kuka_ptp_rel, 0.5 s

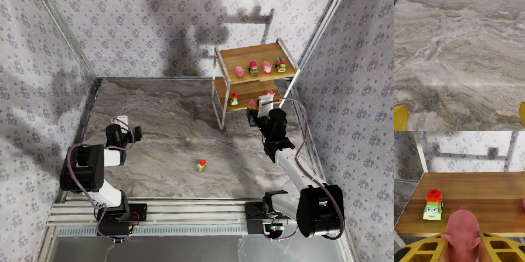R joints 7 65 34 15 -5 -2, 377 -246 228, 94 20 -27, 20 -98 -1, 22. L joints 2 90 22 40 1 1, 378 329 70, 87 5 -48, 5 -100 -1, 93. Camera -167 0 959, 51 -1 -86, -1 -100 0

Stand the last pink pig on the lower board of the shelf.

R: PTP_REL {A1 -0.26, A2 2.29, A3 1.42, A4 0.80, A5 -0.29, A6 -0.09}
R: GRIP(16.5)
